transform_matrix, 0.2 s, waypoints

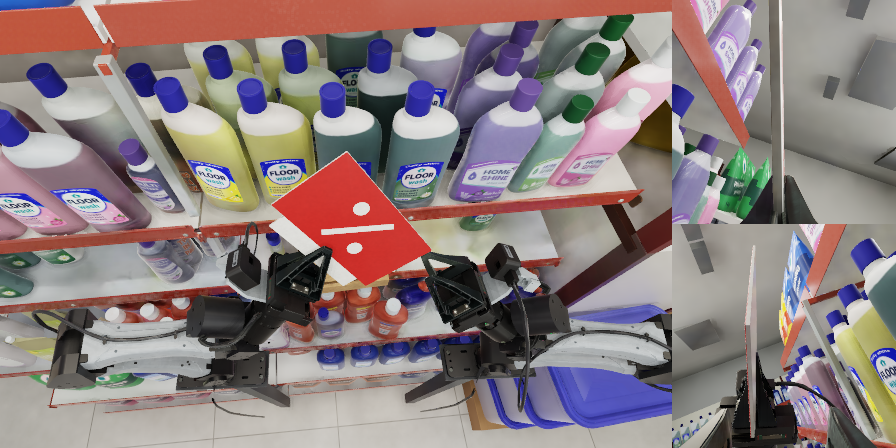R 66 -101 433, 30 71 64, 93 -5 -37, 45. L 69 57 503, 31 -59 74, -94 -5 35, 3. Camera -136 41 959, 48 -1 -88, -3 -100 -1
right matrix: 0.229 0.927 0.298 0.066 -0.705 -0.054 0.707 -0.101 0.671 -0.372 0.641 0.433; gripper: 0.045
left matrix: 0.167 -0.936 0.311 0.069 0.802 -0.054 -0.594 0.057 0.573 0.349 0.742 0.503; gripper: 0.003

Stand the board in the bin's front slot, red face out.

right matrix: 0.252 0.937 0.244 0.060 -0.730 0.019 0.683 -0.105 0.636 -0.350 0.688 0.455; gripper: 0.046
left matrix: 0.167 -0.936 0.311 0.069 0.802 -0.055 -0.595 0.057 0.573 0.349 0.741 0.503; gripper: 0.000
